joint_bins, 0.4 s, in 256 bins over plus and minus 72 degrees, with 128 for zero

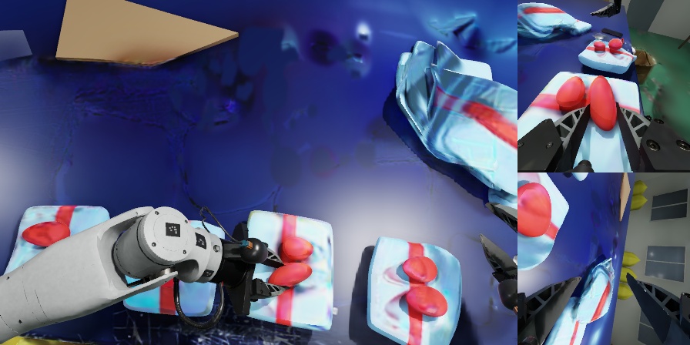R joints -27 26 -18 -111 -26 -19 -21, 333 -407 178, 82 35 -46, 42 18 89, 81. L joints 76 -45 -36 -126 -28 46 -28, 224 -73 111, 0 -75 -66, -98 -15 16, 38. Camera 112 -39 810, 40 4 -91, 10 -100 0

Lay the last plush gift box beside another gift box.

128 128 128 128 128 128 128 255 133 127 132 132 133 122 131 0
